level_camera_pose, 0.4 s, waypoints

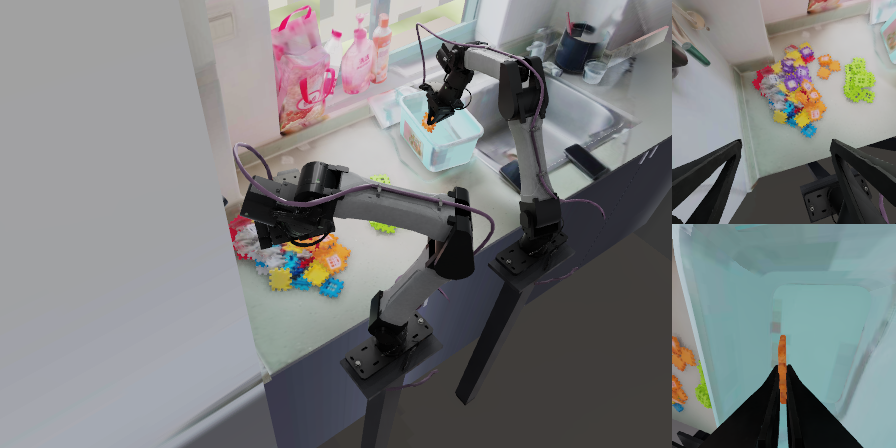R 294 1000 1254, -33 94 2, 85 28 44, 5. L -79 795 674, -18 80 58, 95 0 31, 90. Camera 1093, 1 76 65, 100 -1 0
R574750563467594502585528544005 L480699418482580558595500531090

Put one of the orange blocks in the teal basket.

R574758566467594505586527543000
